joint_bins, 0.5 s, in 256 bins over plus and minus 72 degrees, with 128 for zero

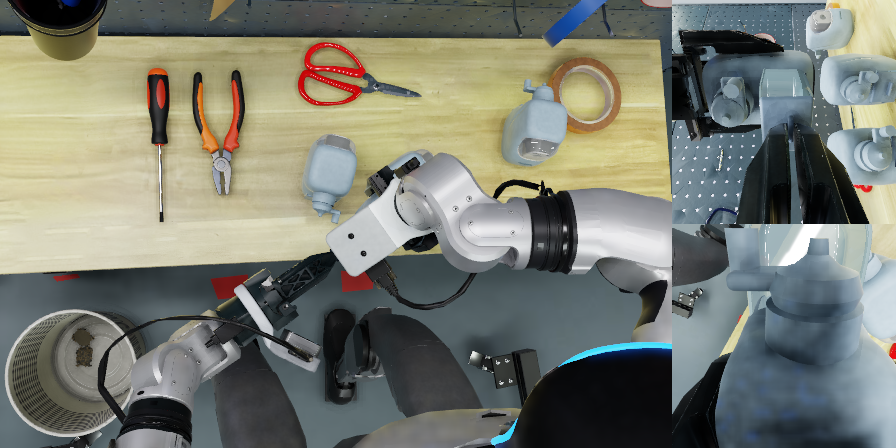R joints -86 -23 82 -5 -5 53 74, 231 8 153, -1 0 -100, 81 59 -1, 60. L joints 2 38 -15 9 91 -38 48, 184 74 140, 57 -82 1, 0 -1 -100, 3. Camera 148 202 876, 10 -18 -98, 0 -98 18

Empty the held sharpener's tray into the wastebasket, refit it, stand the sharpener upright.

128 128 128 128 128 128 128 61 124 125 127 129 127 127 124 0
